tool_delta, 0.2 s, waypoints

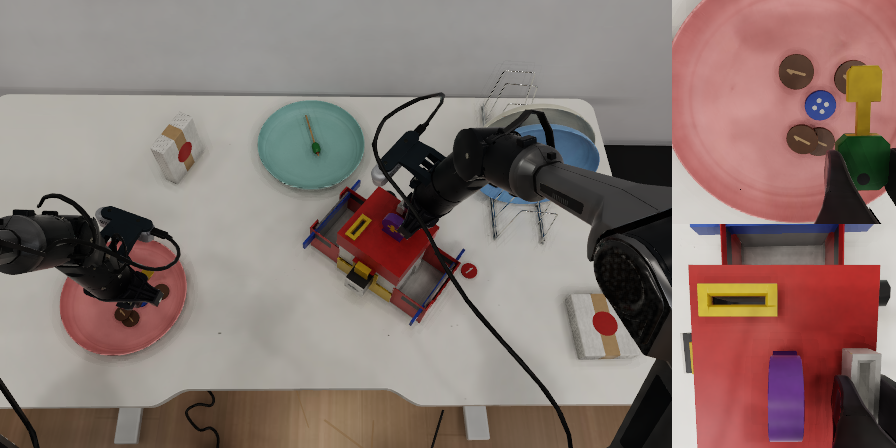R 133 713 374, -21 97 15, 62 2 78, 15. L -296 774 262, 1 100 3, 94 0 -33, 27. Camera 854, 2 90 44, 100 -2 0

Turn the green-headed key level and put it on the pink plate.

R499504500497500499485 L492434497499493491473
